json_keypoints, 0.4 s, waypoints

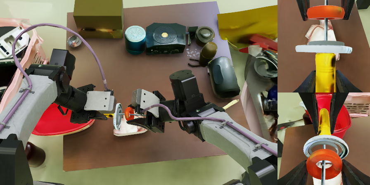R 237 21 131, 7 88 -46, 100 -9 -1, 41. L 245 104 119, -6 -60 -80, -100 9 1, 22. Camera -12 6 852, 40 0 -92, 0 -100 1
{"right": {"points": [228.3, -85.1, 186.4, 206.5, 23.7, 131.5, 267.5, 18.4, 130.8]}, "left": {"points": [251.5, 175.9, 215.3, 223.5, 106.2, 119.4, 265.5, 102.6, 119.1]}}

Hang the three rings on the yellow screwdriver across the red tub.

{"right": {"points": [228.9, -85.1, 185.9, 196.8, 24.7, 130.8, 279.6, 17.0, 129.9]}, "left": {"points": [251.5, 175.9, 215.3, 234.5, 105.4, 119.2, 254.5, 103.7, 119.0]}}
